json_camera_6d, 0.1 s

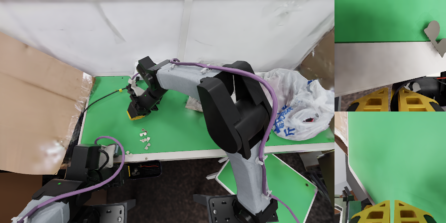R -133 20 569, -65 61 45, 58 2 82, 0. L -152 214 540, 38 16 91, 91 -25 -34, 5. Camera 561, 3 -46 -89
{"right": {"position": [-0.133, 0.020, 0.569], "rotation": [-0.490, -0.791, 0.367, 0.577, 0.021, 0.817], "gripper": 0.000}, "left": {"position": [-0.152, 0.214, 0.540], "rotation": [-0.177, -0.953, 0.245, 0.907, -0.254, -0.335], "gripper": 0.005}}

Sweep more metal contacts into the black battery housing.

{"right": {"position": [-0.125, 0.026, 0.565], "rotation": [-0.515, -0.767, 0.383, 0.565, 0.033, 0.825], "gripper": 0.000}, "left": {"position": [-0.152, 0.214, 0.540], "rotation": [-0.176, -0.954, 0.244, 0.908, -0.253, -0.335], "gripper": 0.000}}
